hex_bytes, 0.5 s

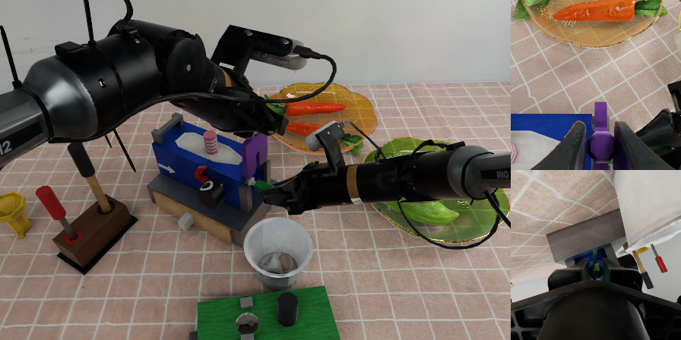R 16 453 392, -83 46 30, -48 -36 -80, 16. L -11 322 411, 34 76 55, 86 -1 -52, 15. Camera 529, -2 71 70, 100 3 0

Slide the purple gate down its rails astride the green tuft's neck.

800800800800800800FFF7BC7F6854800800800FFF
